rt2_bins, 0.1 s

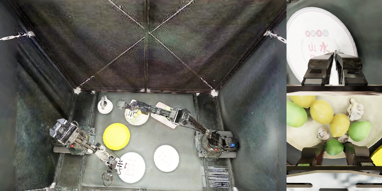R 228 124 26, 8 33 -94, -98 22 -1, 40. L -172 142 17, -21 -41 -89, 17 88 -45, 0. Camera -233 1 1252, 45 1 -89, 3 -100 0

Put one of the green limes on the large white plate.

0 128 127 134 128 128 128 255 128 128 128 128 128 128 255
